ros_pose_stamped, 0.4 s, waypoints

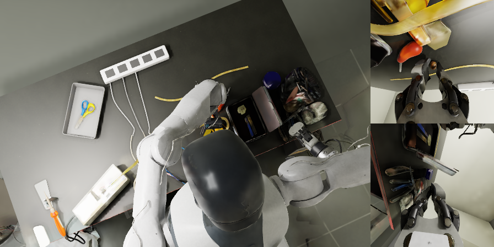R 181 -389 104, 89 28 -36, 30 22 93, 0. L 424 -142 17, 16 -5 -99, 29 96 0, 13. Camera 48 104 1800, 18 -7 -98, -39 -92 0
right_pose: {position: {x: 0.1810, y: -0.3891, z: 0.1044}, orientation: {x: 0.447, y: 0.692, z: 0.438, w: 0.361}}
right_gripper: {position: 0.0000}
left_pose: {position: {x: 0.4240, y: -0.1415, z: 0.0171}, orientation: {x: 0.148, y: 0.985, z: -0.013, w: 0.084}}
left_gripper: {position: 0.0129}

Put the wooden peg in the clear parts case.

right_pose: {position: {x: 0.1810, y: -0.3893, z: 0.1043}, orientation: {x: 0.447, y: 0.691, z: 0.439, w: 0.361}}
left_pose: {position: {x: 0.4260, y: -0.1422, z: 0.0682}, orientation: {x: 0.146, y: 0.985, z: -0.014, w: 0.085}}
left_gripper: {position: 0.0000}
